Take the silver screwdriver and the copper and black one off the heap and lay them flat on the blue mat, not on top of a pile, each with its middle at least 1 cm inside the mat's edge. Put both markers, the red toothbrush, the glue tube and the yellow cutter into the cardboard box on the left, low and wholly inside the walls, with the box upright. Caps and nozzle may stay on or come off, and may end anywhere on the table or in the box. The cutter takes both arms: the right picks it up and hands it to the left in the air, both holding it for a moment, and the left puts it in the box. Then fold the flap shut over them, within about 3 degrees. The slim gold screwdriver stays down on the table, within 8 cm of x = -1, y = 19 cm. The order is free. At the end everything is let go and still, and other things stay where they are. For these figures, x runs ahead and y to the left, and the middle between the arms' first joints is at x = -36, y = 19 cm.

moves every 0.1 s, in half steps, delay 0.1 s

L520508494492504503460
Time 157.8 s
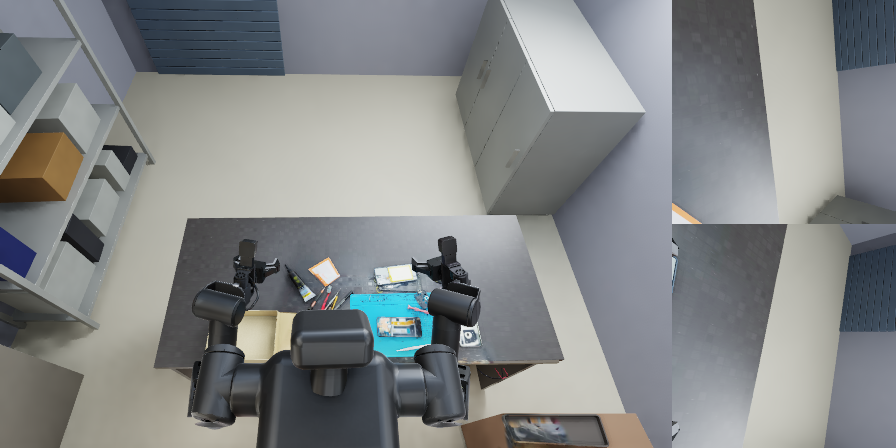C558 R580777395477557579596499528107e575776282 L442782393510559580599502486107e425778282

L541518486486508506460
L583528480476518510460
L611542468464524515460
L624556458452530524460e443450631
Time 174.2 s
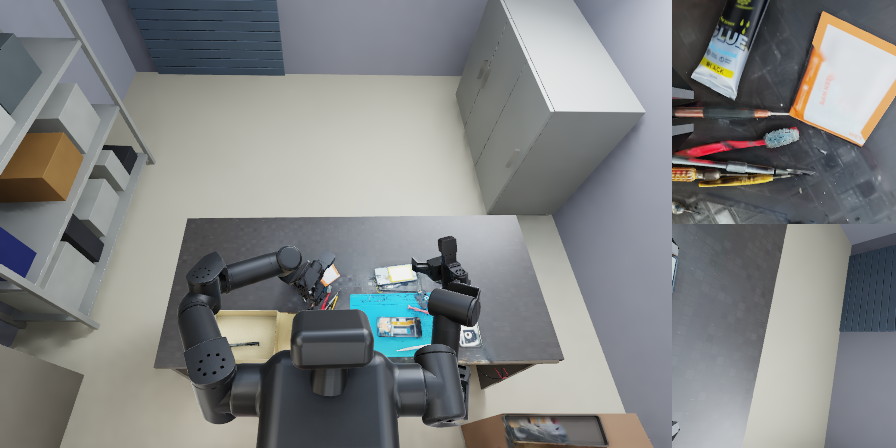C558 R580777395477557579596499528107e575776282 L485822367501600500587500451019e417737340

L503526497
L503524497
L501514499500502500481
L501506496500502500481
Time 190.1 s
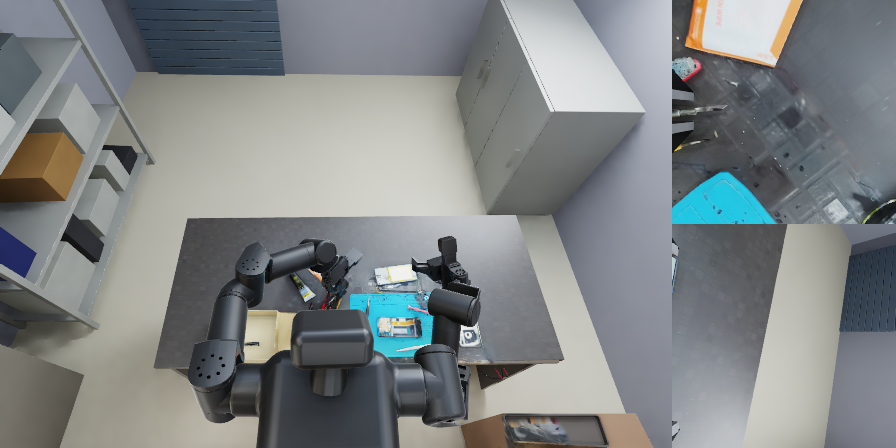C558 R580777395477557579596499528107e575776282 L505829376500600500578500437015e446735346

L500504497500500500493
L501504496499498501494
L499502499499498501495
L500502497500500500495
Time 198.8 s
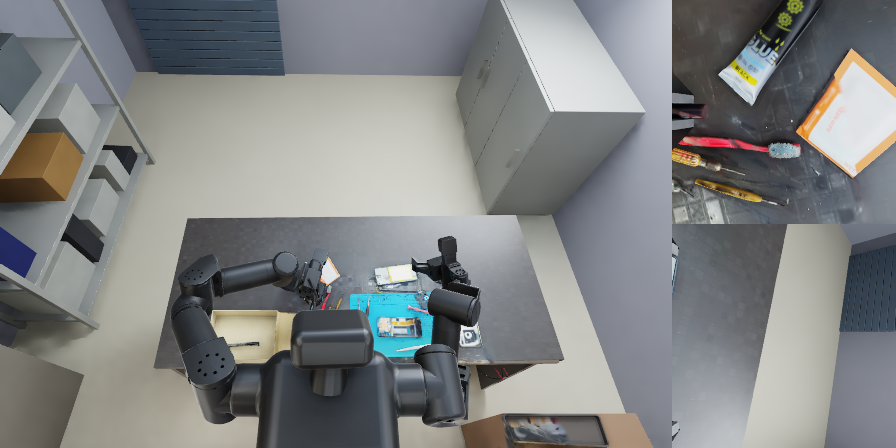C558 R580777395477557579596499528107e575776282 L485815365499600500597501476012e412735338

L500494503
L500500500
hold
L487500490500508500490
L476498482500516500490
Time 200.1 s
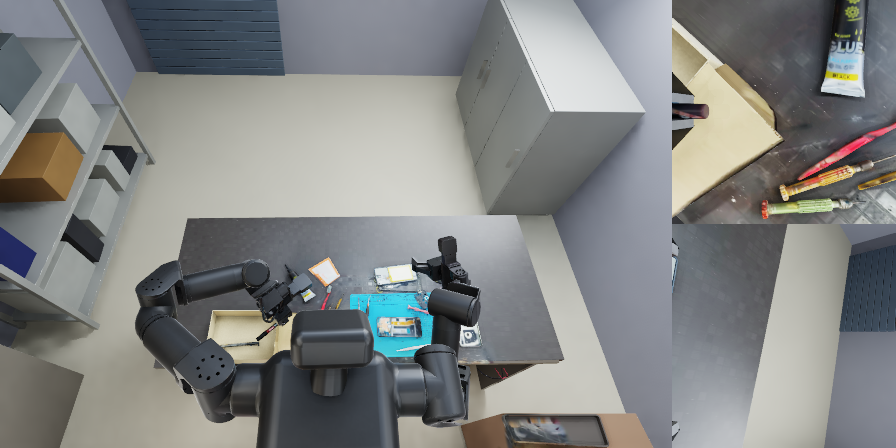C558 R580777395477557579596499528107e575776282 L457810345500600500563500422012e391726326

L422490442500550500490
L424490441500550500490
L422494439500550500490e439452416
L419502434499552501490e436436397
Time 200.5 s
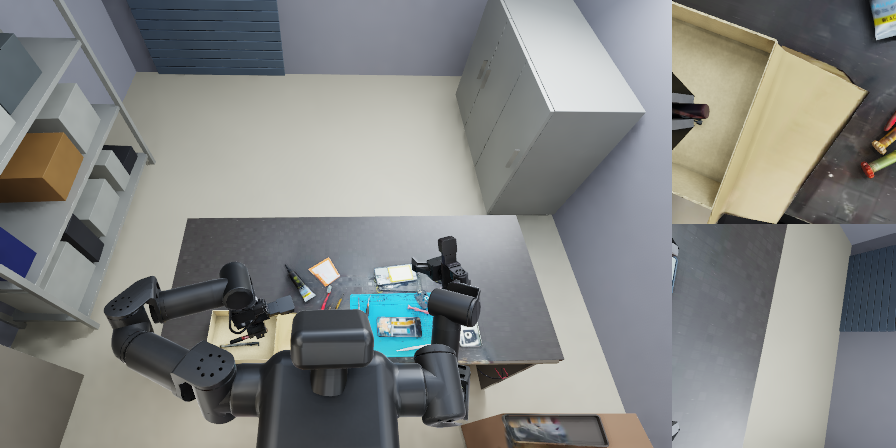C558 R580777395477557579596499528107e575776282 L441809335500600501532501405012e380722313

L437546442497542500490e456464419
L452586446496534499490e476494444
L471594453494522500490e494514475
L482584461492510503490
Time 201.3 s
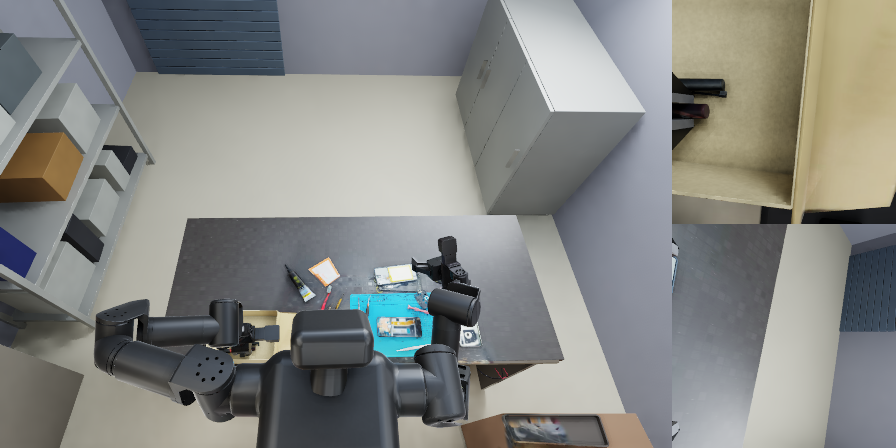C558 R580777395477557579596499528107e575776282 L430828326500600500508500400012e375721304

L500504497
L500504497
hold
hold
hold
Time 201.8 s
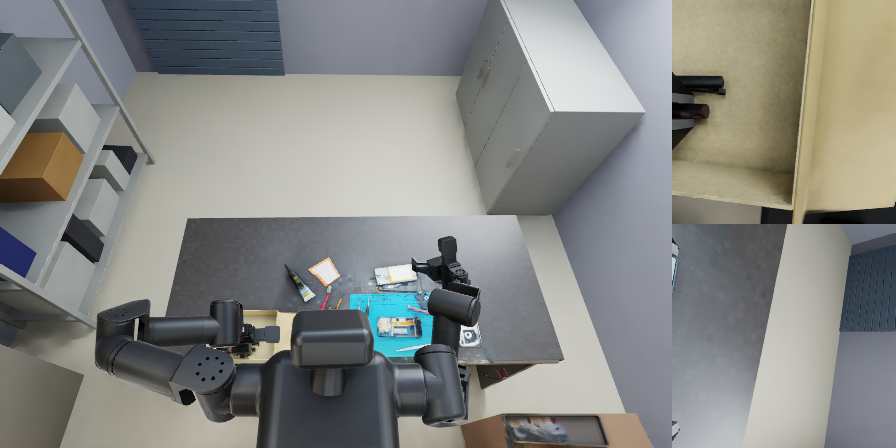C558 R580777395477557579596499528107e575776282 L430828326500600500508500400012e375721304

hold
L500498500500500500514
L500498500500500500510
L500498500500500500507
hold
L500474500
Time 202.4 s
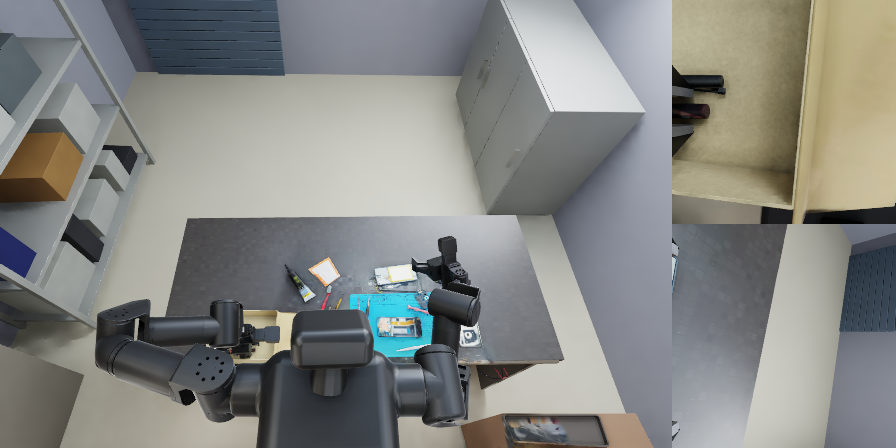C558 R580777395477557579596499528107e575776282 L430828326500600500508500400021e375721304

L500452500
L509414511503496500500
L517382519503490500500
L563420552506472500500
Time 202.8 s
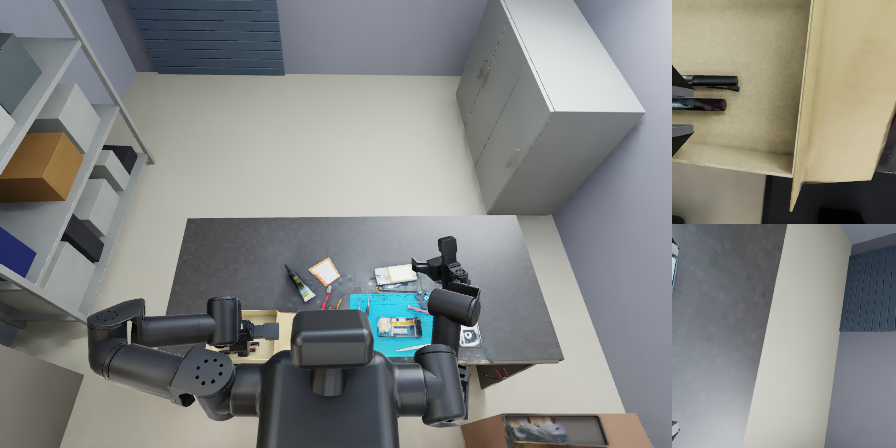C558 R580777395477557579596499528107e575776282 L431816325500600497511497401021e374718303

L599472581508454500500
L633498589501440499500e601570641
L661498598500426497500e616562642
L681496609498416496500e627552639
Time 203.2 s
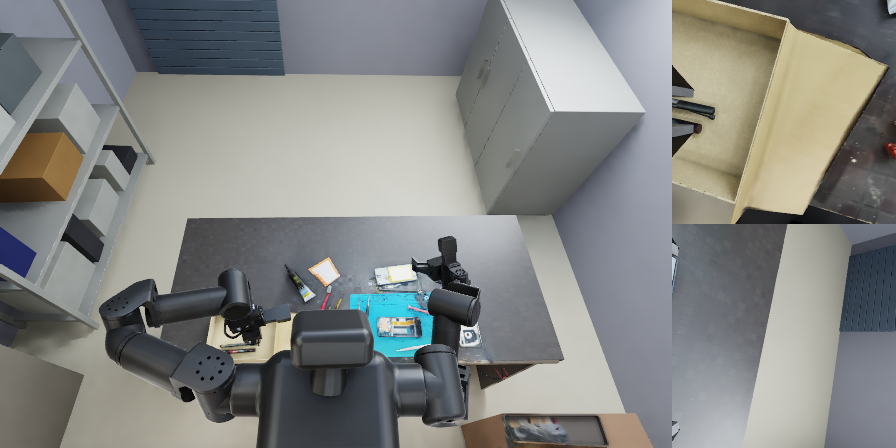C558 R580777395477557579596499528107e575776282 L442811334499600501530501405021e382721315

L686496618497410500500e636546627
L681500621497408503500e640542612
L662506614497414506500e632536588
L628510589499434504500e609528557
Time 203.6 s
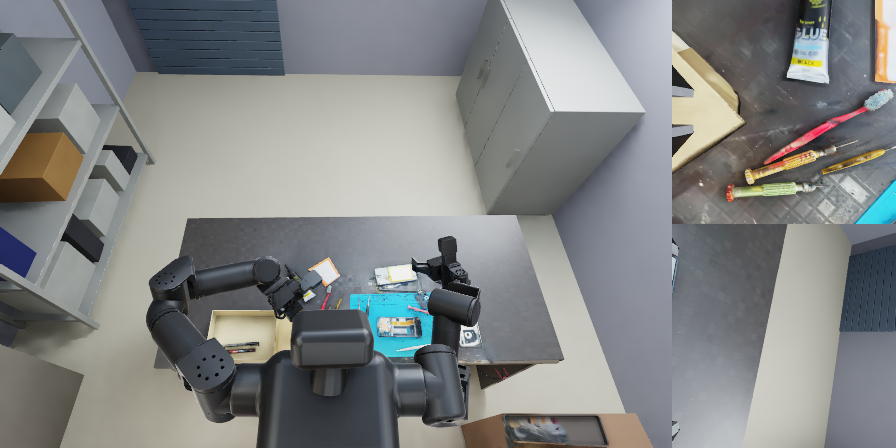C558 R580777395477557579596499528107e575776282 L473811352501600501573499431021e401729334

L600512566499448501500
L567508542499466501500
L543504527500480500500
L520502514500490500500
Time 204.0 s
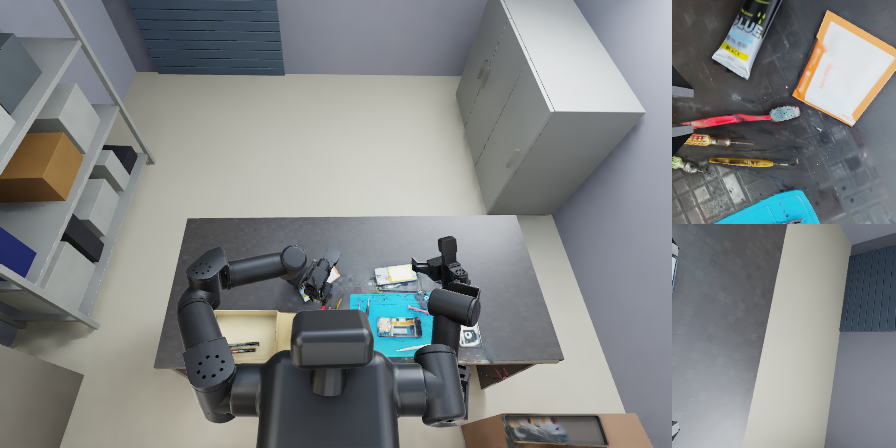C558 R580777395477557579596499528107e575776282 L491812365500600500591500459021e417733342

L507500504
hold
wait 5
L502522504
L504542507
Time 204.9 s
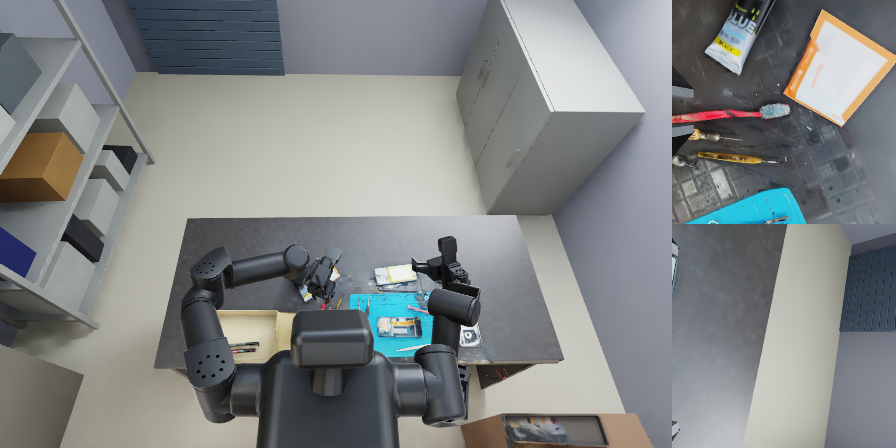C558 R580777395477557579596499528107e575776282 L493813366500600500592500462021e420734342

L504558507500498500500
L506566508
L503556503
L500540497
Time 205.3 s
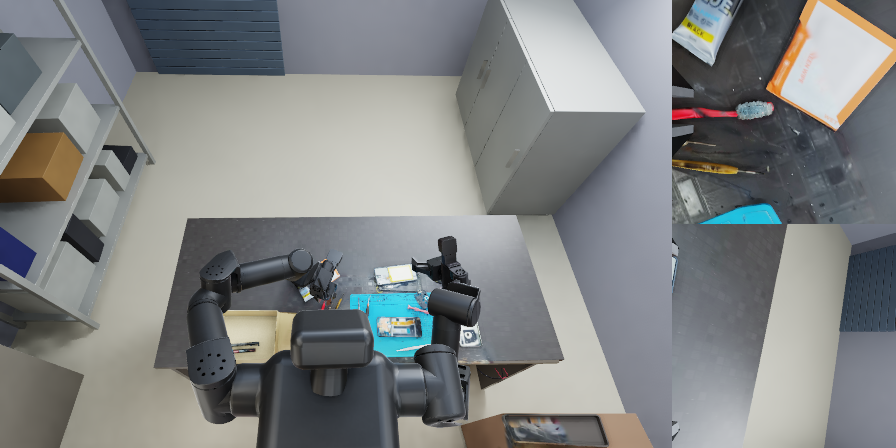C558 R580777395477557579596499528107e575776282 L494824369500600501593500463021e424737342

L499530499
L497526497
L497516497497500500495
L500508497497500500495
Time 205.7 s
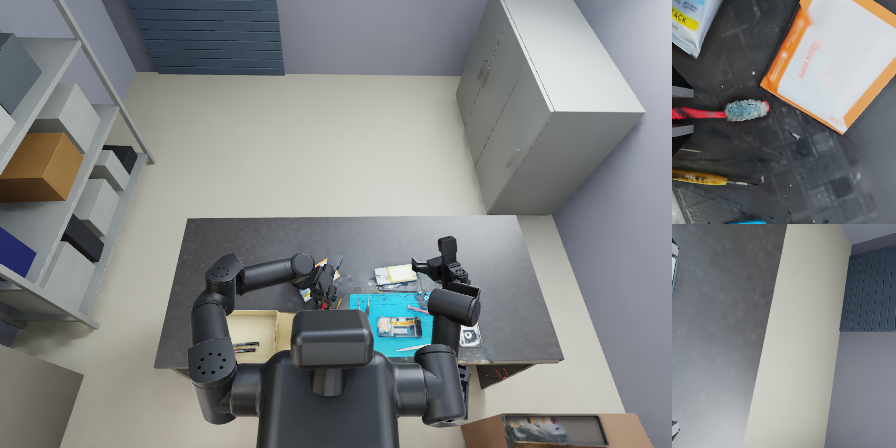C558 R580777395477557579596499528107e575776282 L494830369500600500593500463020e426740341

L501502499500500500491
L500502497500500500492
L499502499500500500493
L497500500500500500495
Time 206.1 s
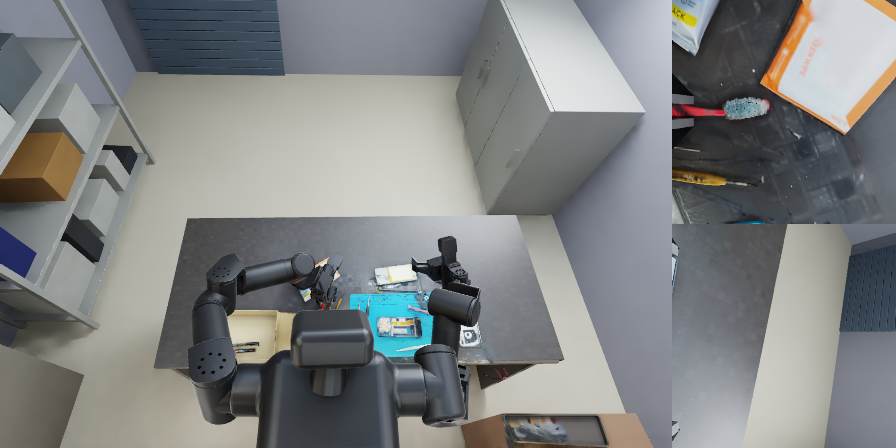C558 R580777395477557579596499528107e575776282 L495830368500600500593500463010e427740341

L497482500500500500495
L497466500500500500495
L499436504503500500495
L499416504503500500505
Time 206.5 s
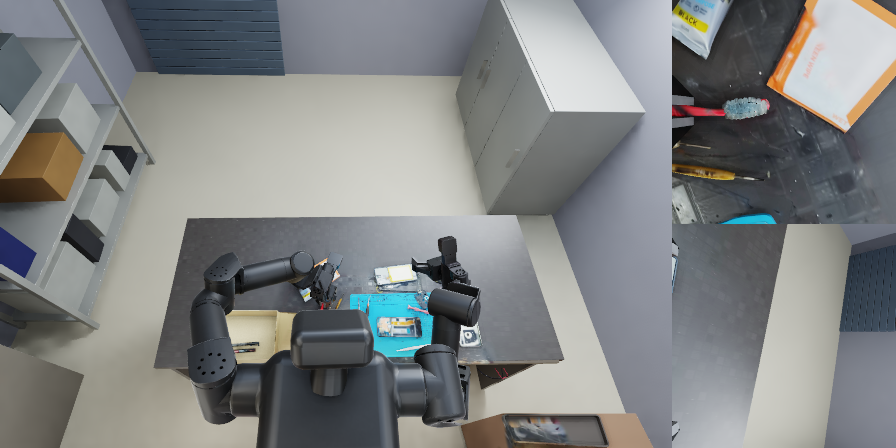C558 R580777395477557579596499528107e575776282 L494826368500600499593500463009e425738342

L502430507
L500456506
L497480503
L497492503
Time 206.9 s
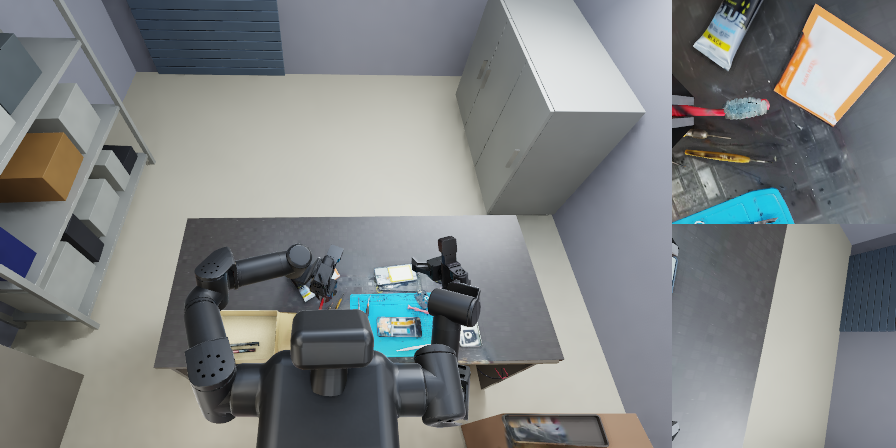C558 R580777395477557579596499528107e575776282 L495814368500600500593500463009e422734343

L497498503
hold
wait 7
L483498492500510500490
L464496482500518500491
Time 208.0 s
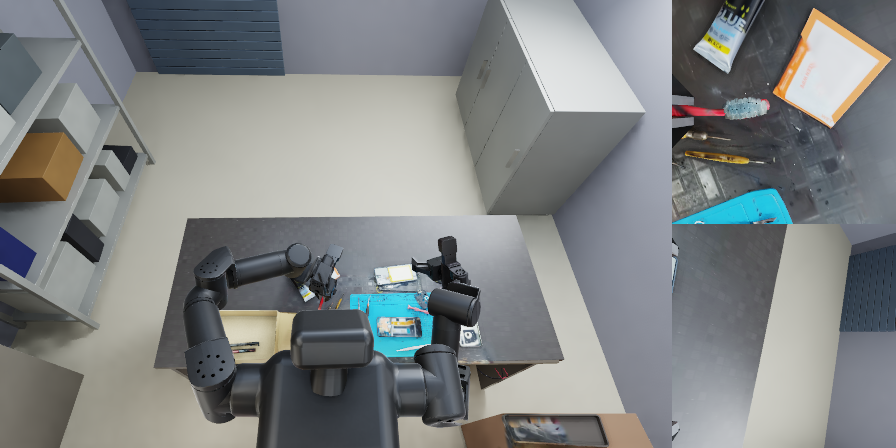C558 R580777395477557579596499528107e575776282 L494814368500600500593500462009e420733342

L427494466499534501492
L403490454500548500492
L390488450500550500492
L390488447499552501492
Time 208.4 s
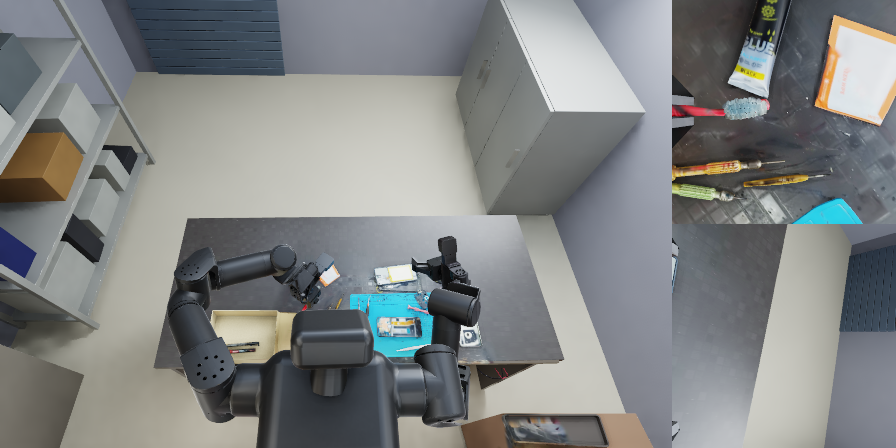C558 R580777395477557579596499528107e575776282 L478812360500600500579500438009e409730339

L391486449500552500492
L391486449500552500492
L391488446500552500492
L396488444500552500492
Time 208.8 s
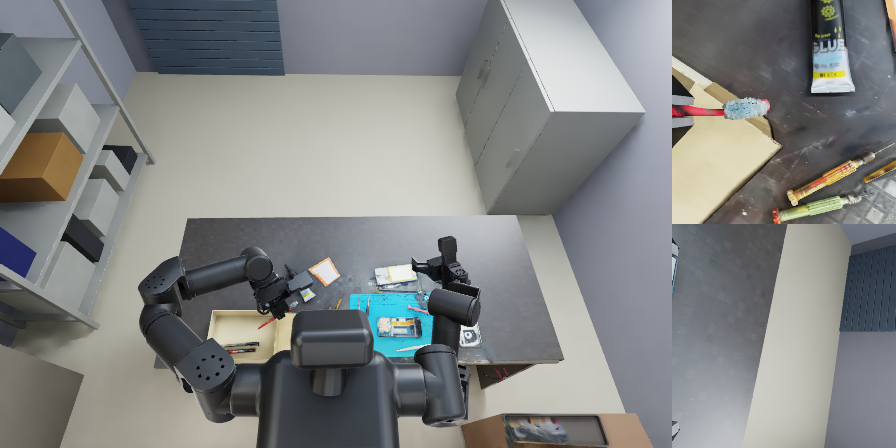C558 R580777395477557579596499528107e575776282 L455810350500600500549500413009e393725328

L394488443500552500492
L384490436500558500492e406406382
L398536438499552501492e427432397
L418580438497546500492e450470416
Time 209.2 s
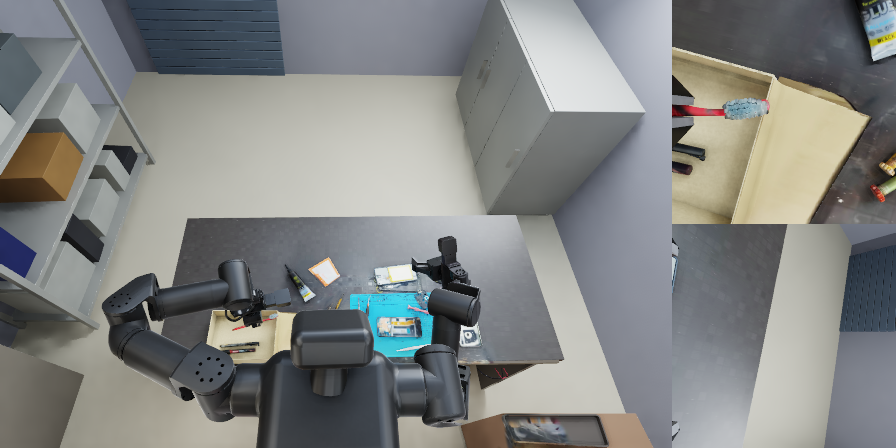C558 R580777395477557579596499528107e575776282 L437810344500600502523502403009e380719315

L448594442493532499492e478500454
L471592453490516502492e497518489
L485560478494502503492
L501538496
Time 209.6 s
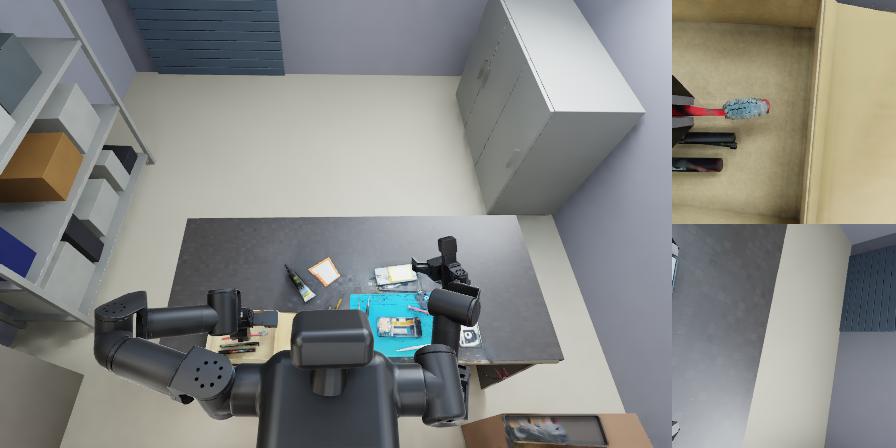C558 R580777395477557579596499528107e575776282 L429825337500600500507500400009e376718307

L501520499
L501508499
hold
hold
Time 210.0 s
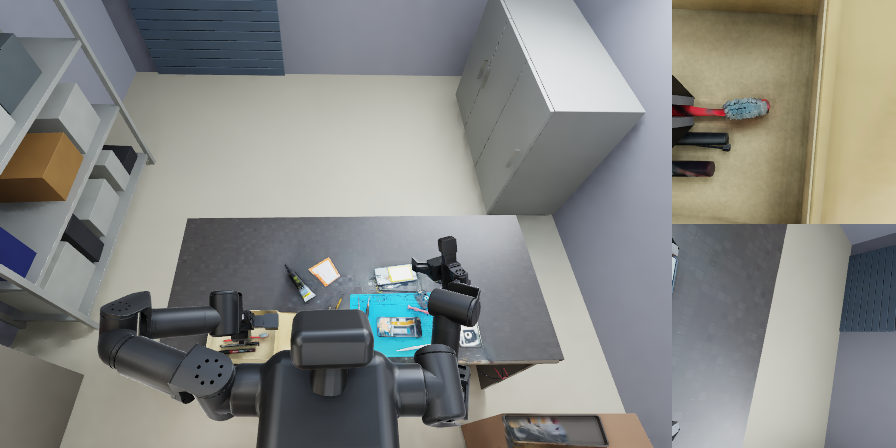C558 R580777395477557579596499528107e575776282 L429829337500600500506500400009e376720308

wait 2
L500498500500500500514
L500498500500500500512
L500498500500500500509
hold
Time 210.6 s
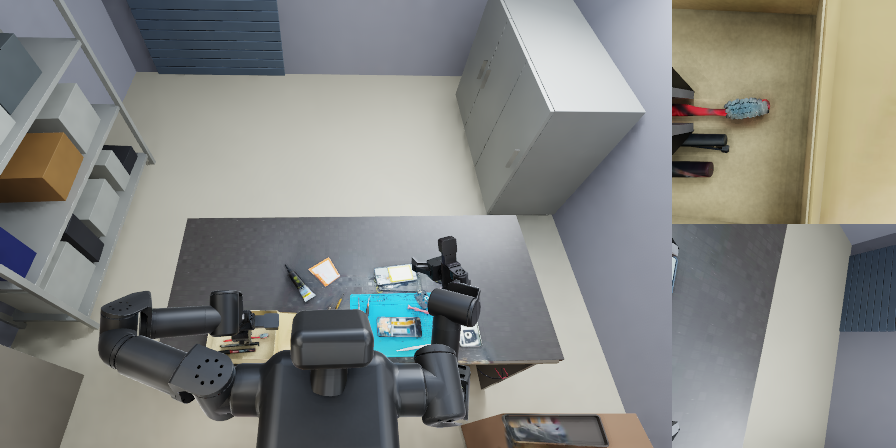C558 R580777395477557579596499528107e575776282 L429829337500600500506500400019e376720308

L500478500
L500458500
L502418507500502500500
L504388510500504500500
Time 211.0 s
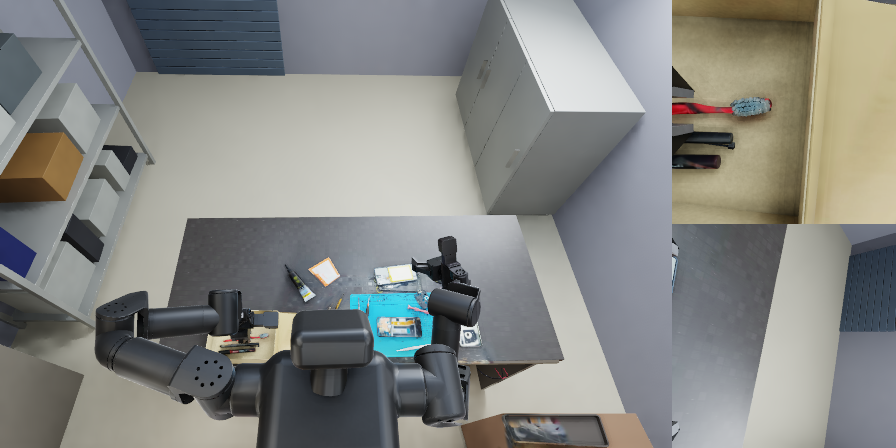C558 R580777395477557579596499528107e575776282 L429822336500600499506499400020e376717308

L535420553504524498530
L563464588504542498530
L573492600501550501520
L570504603501552501505
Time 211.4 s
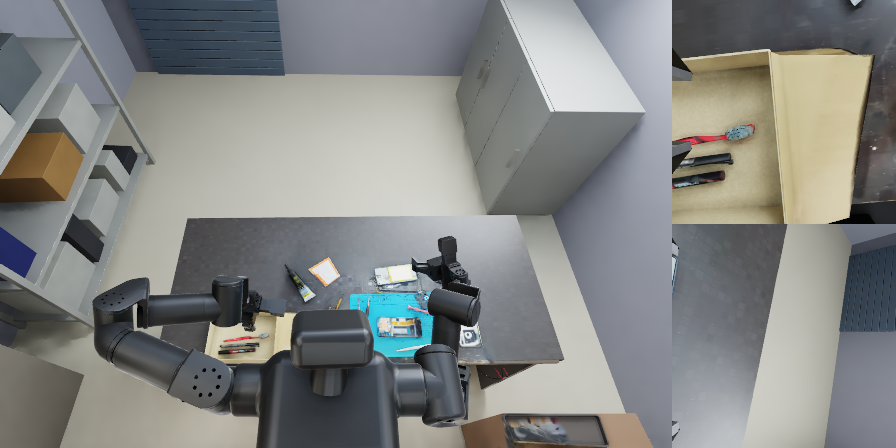C558 R580777395477557579596499528107e575776282 L438809348501600499485499401047e379712314

L570510603501552501500e564498584
L570510603503550503500e568504574
L573512600501550501500
L573510600500550500500
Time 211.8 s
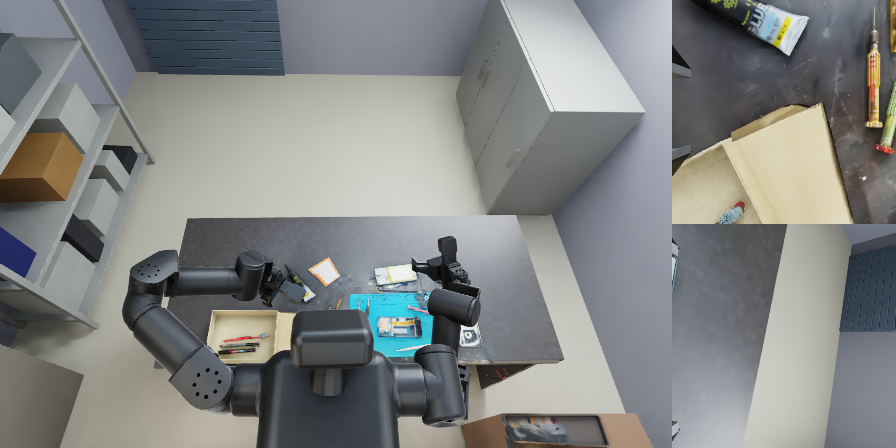C558 R580777395477557579596499528107e575776282 L454811369500600500448500415050e393710332

L566508596501544501500
L560508591501542501500
L542508563501530501500
L524506542501516501500
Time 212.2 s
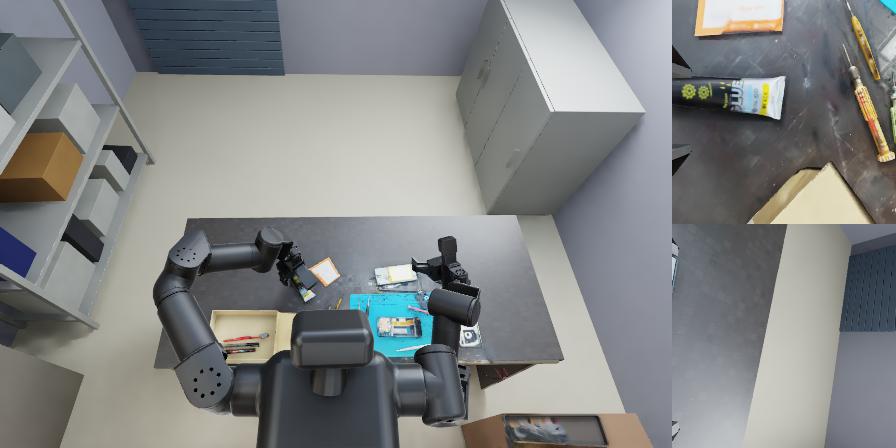C558 R580777395477557579596499528107e575776282 L468812387501600500423500436050e408711343

L509506517499506501500
L502502504
hold
hold
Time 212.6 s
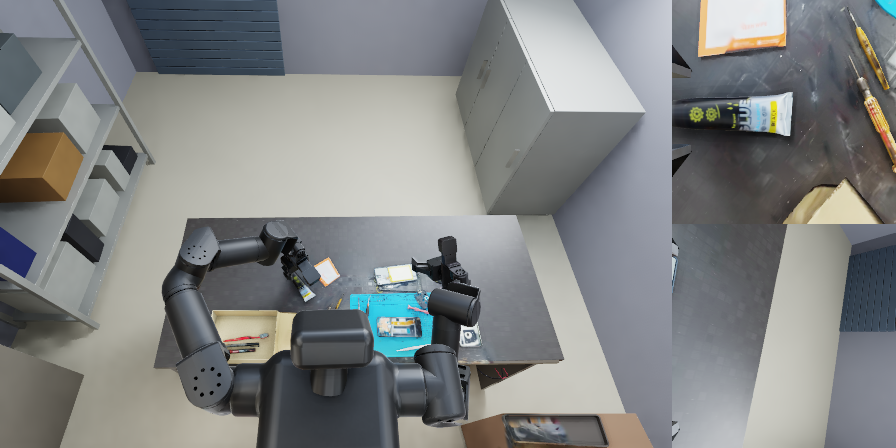C558 R580777395477557579596499528107e575776282 L470812390500600500420500440050e413712345

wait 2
L501522496
L503542491
L504560487
L504566487
L501554490
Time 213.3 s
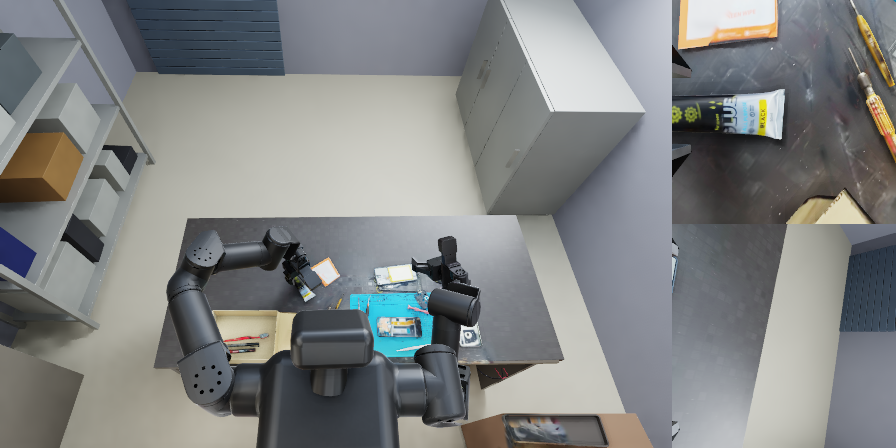C558 R580777395477557579596499528107e575776282 L471821389500600500420500440050e415716345

L500540494
L500530500
L500528500
L500518500500502500460
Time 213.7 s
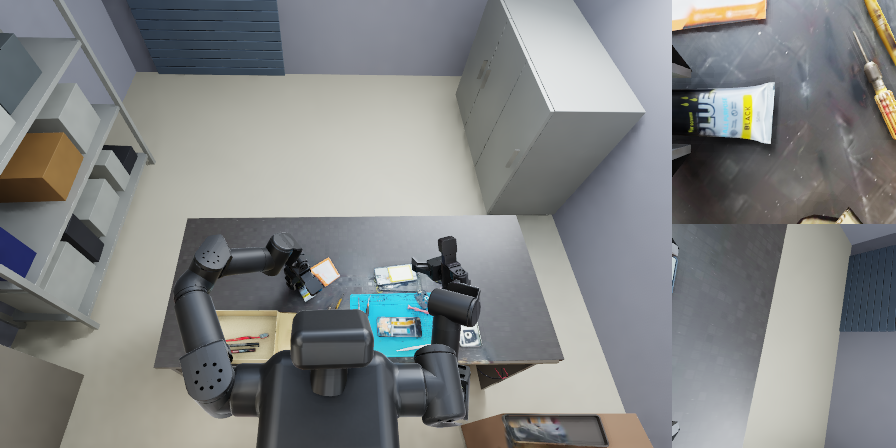C558 R580777395477557579596499528107e575776282 L471828388500600500420500440050e418721346

L500508500500502500460
L500502500500500500463
L500502500500500500466
L499484501500500500466
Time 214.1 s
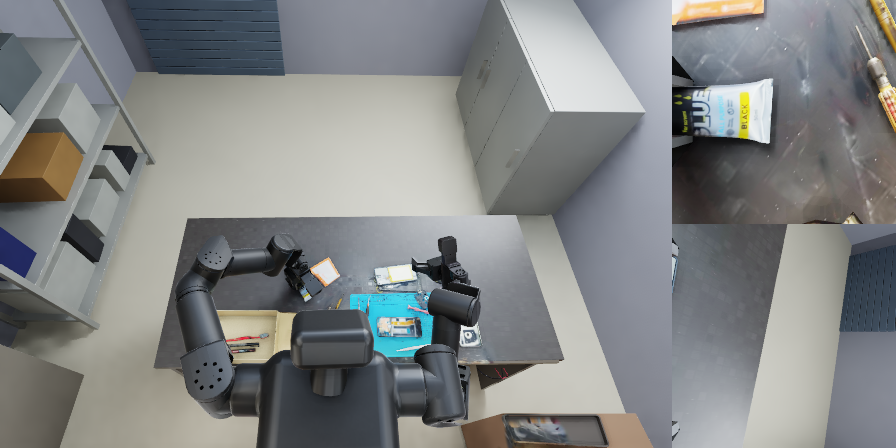C558 R580777395477557579596499528107e575776282 L471830388500600499420500440034e418721346

L500468500500500500466
L499436504
L500416506
L500430508e472470492
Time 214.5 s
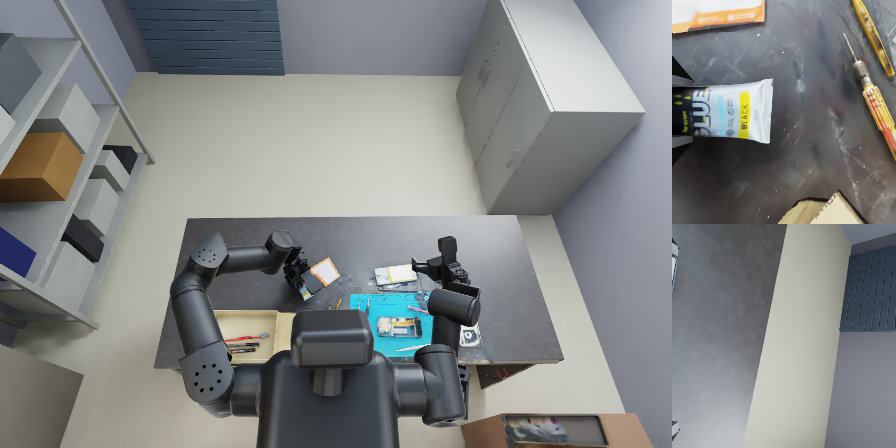C558 R580777395477557579596499528107e575776282 L471822387500600498420499440034e415718345

L502454507e479486493
L500480503
L500492503
L497498503
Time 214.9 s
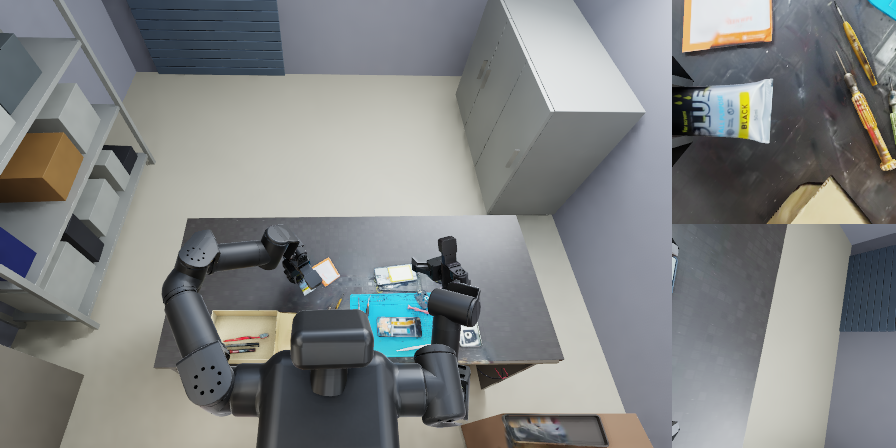C558 R580777395477557579596499528107e575776282 L471814387500600499420499440034e412714345

L499498504
L499498504
L499498504
L499498504
L499498504
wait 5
L486498486501492499490
L471496472500482500490
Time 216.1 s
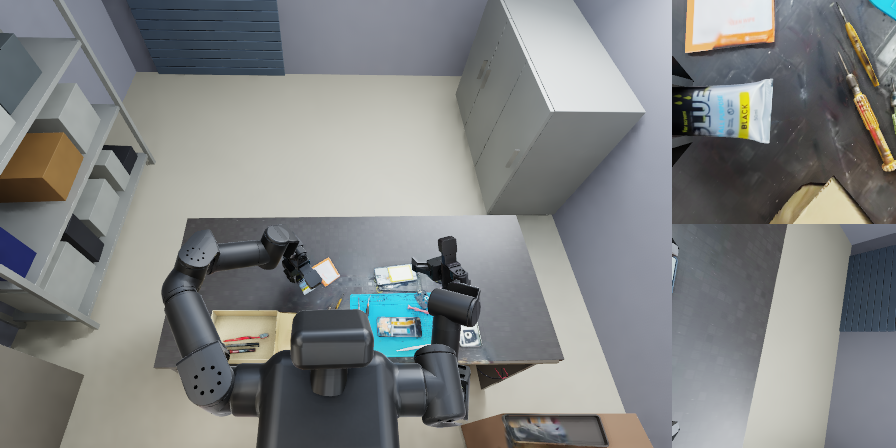C558 R580777395477557579596499528107e575776282 L471814387500600500421500439034e410714344

L445492442500466500490
L426490421500454500490
L416490408499450499490
L419488408499450499490
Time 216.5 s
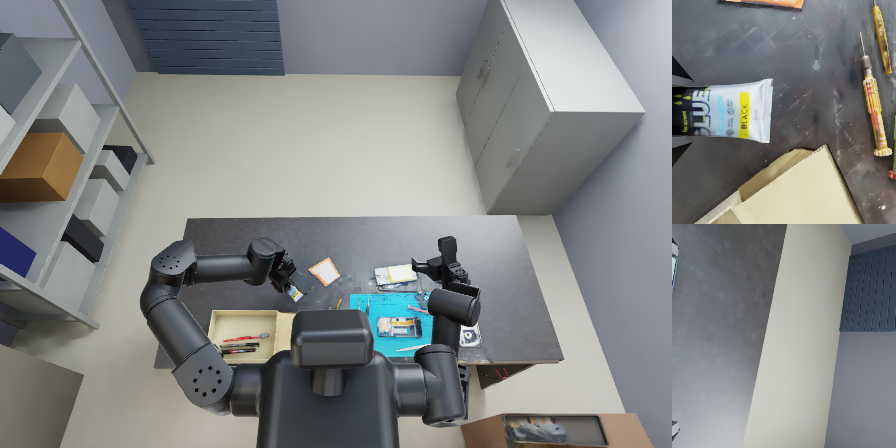C558 R580777395477557579596499528107e575776282 L458812376500600501441501419034e397713335

L417488407499448499490
L419488408499448499490
L420490407499448499490
L420492407499448499490
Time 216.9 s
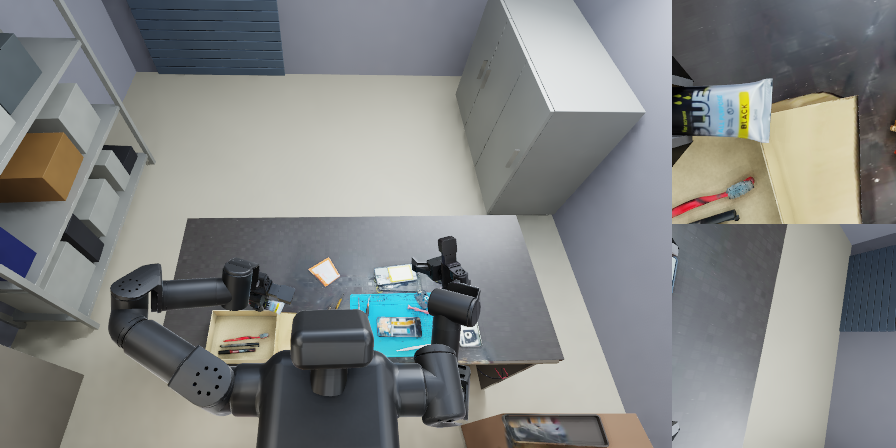C558 R580777395477557579596499528107e575776282 L440809359500600501476501403034e382713319

L441540429499462499490
L464588454499476499490
L481590471496488502490
L494574483e511540505
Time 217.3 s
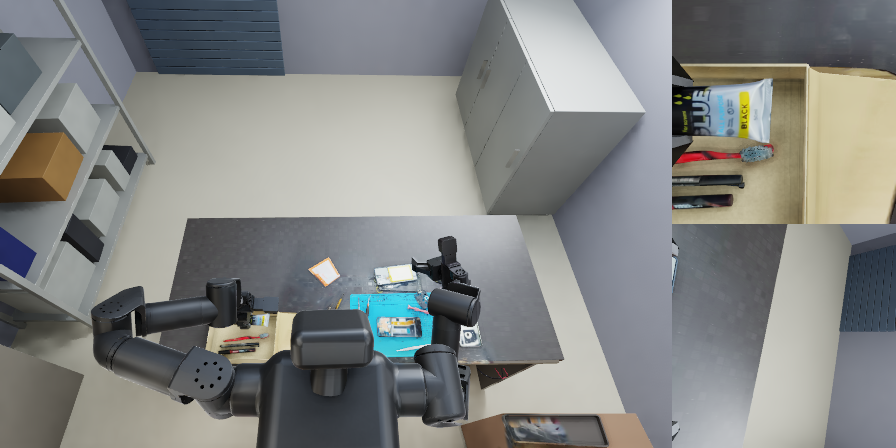C558 R580777395477557579596499528107e575776282 L429819348500600502501502400034e376717308

L504550496e509532505
L501538490
L503520494
L503508494
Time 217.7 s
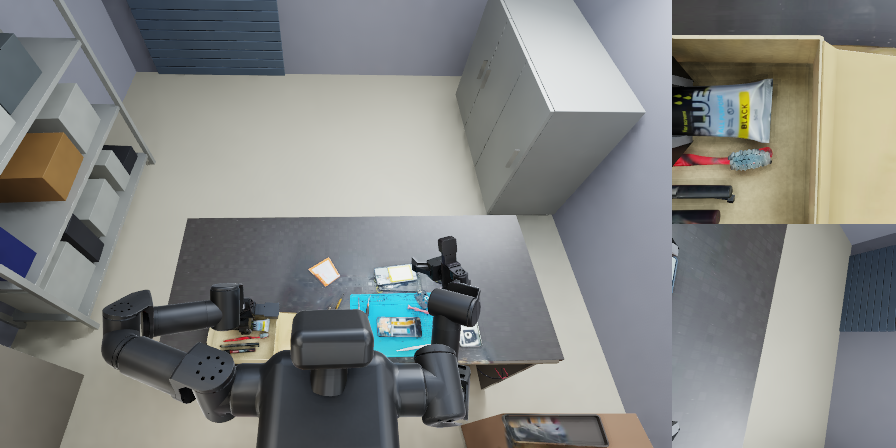C558 R580777395477557579596499528107e575776282 L428828347499600501502501400034e377722309

L503502497
L504502498
L503502497
L503502497
L503502497
L503502497
L503502497
L501502496
L501502496
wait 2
L501500499499500499514
L501498499499500499510
L499498499500500500508
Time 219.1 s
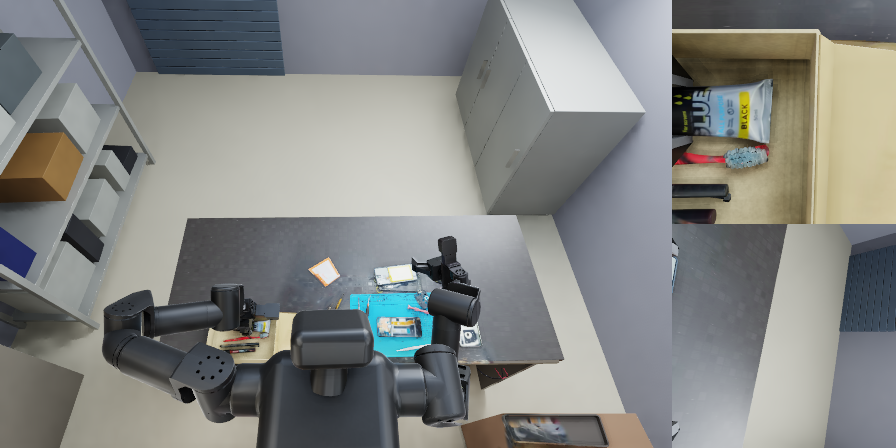C558 R580777395477557579596499528107e575776282 L429828346500600500501500400039e378722309

hold
L499478501
L499458501
L497424503
